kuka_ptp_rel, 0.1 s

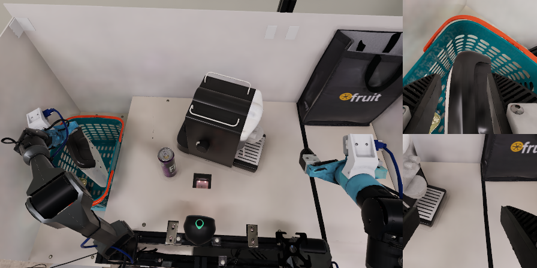R joints -3 41 -68 0 70 -3, 206 -291 493, 79 -3 -62, 1 -100 5, 93. L joints 45 95 -67 -30 37 30, 347 547 277, 57 18 -80, 53 -83 19, 50. Camera -93 28 1072, 51 2 -86, 5 -100 1

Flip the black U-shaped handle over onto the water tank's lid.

L: PTP_REL {A1 0.34, A2 0.29, A3 0.45, A4 -0.64, A5 -0.54, A6 1.05}
L: GRIP(38.6)
